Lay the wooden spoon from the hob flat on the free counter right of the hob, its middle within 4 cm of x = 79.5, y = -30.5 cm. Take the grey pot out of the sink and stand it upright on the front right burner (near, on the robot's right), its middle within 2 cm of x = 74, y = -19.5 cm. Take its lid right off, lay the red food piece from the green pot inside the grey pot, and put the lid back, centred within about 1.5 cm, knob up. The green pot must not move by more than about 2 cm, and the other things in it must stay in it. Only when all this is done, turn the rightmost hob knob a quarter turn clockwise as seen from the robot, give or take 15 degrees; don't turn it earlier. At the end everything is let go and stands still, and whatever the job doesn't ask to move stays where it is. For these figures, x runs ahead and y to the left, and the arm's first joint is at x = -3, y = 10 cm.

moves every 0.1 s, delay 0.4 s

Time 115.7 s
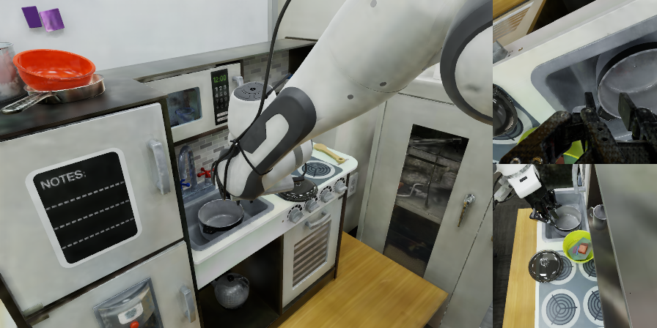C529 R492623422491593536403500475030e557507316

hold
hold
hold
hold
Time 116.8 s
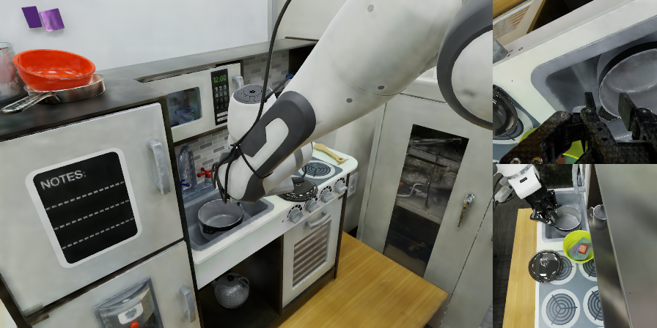C529 R493624423492593537403501475030e556508317

R491531516498498502500
R492521513499498502500
R492512509499498502500
R493505505498498502500
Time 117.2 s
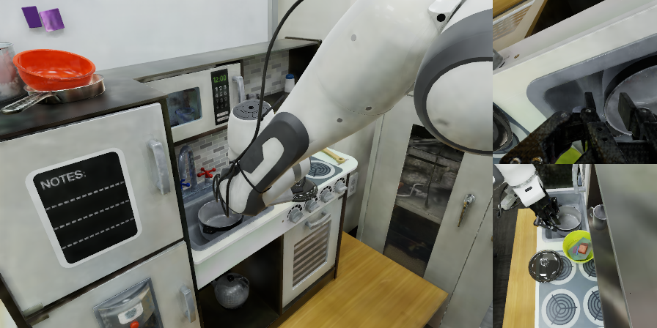C529 R493634425493593537403503474030e554514319

R494501502498498502500
R496499502498499502500
R497499501498499502500
R498500501497499502500
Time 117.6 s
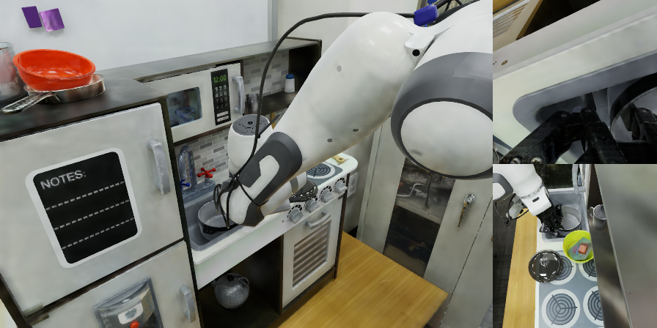C529 R492640428493592538404503474030e553520323

R498500501497499502500
R498500501497499502500
R498500501497499502500
R497500500497499502500
R498500500498499502500
hold
R499500498
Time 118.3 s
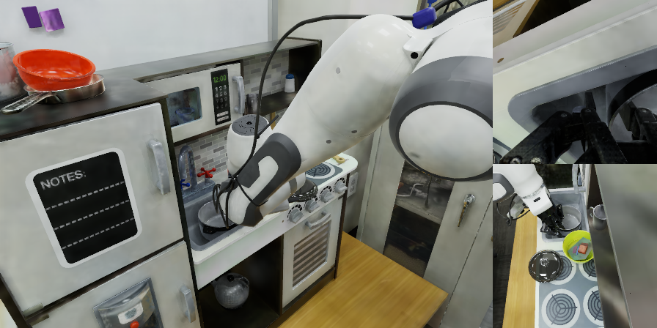C529 R491639429492592538404503474030e553520323

R498500497
R498500497
R499500498
hold
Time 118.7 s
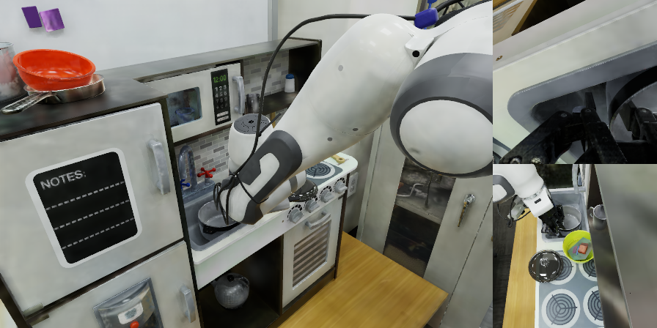C529 R491639429491592537404502473030e554520324

hold
hold
hold
hold
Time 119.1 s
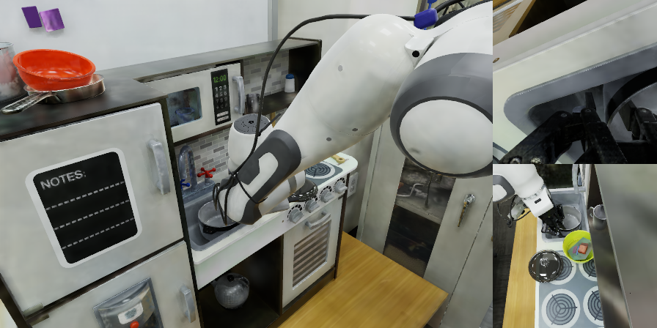C529 R491640429490593536404501473030e554520324

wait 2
R500498500500500500470
R500498500500500500470
R500498500500500500471
R500499500500500500487
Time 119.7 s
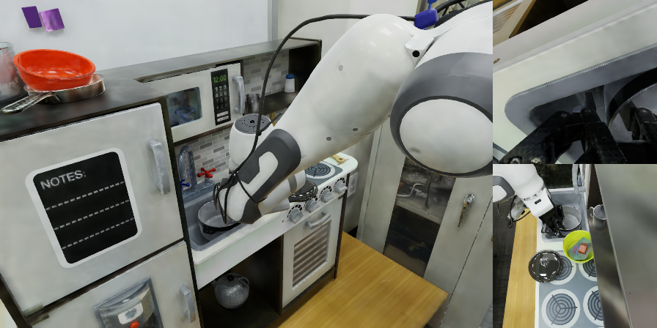C529 R491640429490593536404500473030e554520324

R500499499500500500492
R500499499500500500493
R500499500500500500493
hold
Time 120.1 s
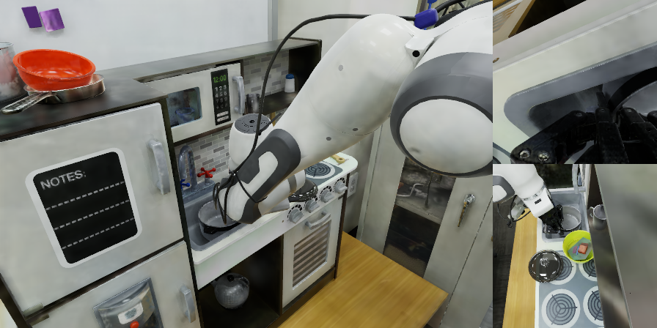C529 R491640429490593536404500473007e554520324

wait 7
R501498500
R501496499
R501493499
R501489499
R502487498
R503486497
R505489496
R507492495
R508495495
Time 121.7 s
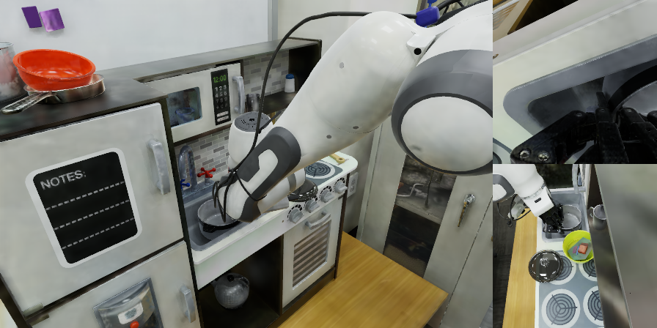C529 R490638429489592537404500473007e554520324

R508498495
R508499495
R508500495
R508499495
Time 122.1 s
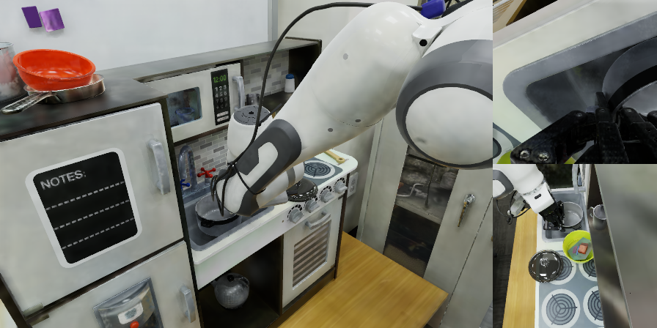C529 R489635430488592537404499472007e554518324

R508499495
R507499495
R506498496
R505499496
R505499496
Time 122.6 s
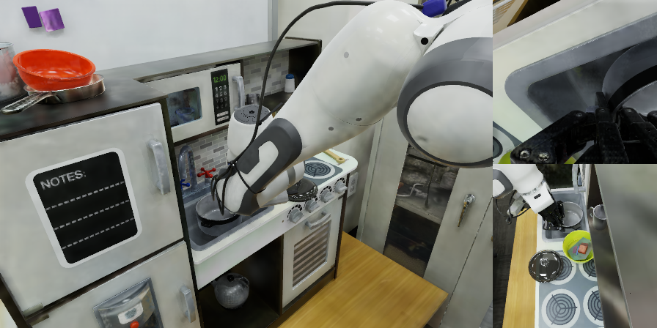C529 R490635429489592536404499473007e555518324

R505499497
R505499497
R505499497
R505498497
R505498497
R504498497
R504499497
R503499497
R503499498
